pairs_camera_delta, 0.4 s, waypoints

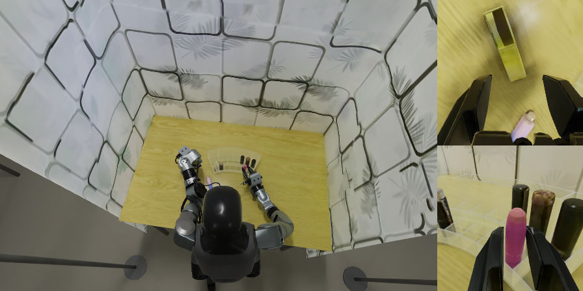R 133 113 1205, -42 -78 45, 90 -38 19, 18. L -124 105 1214, -9 32 94, 76 -59 28, 48. Camera 1177, -2 -47 -88

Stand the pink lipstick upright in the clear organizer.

R: rotation rx=-0.1 ry=+0.1 rz=+0.1 grip=-6 | L: position x=-1 y=+5 z=+7 rotation rx=-2.7 ry=-3.6 rz=-9.3 grip=+1
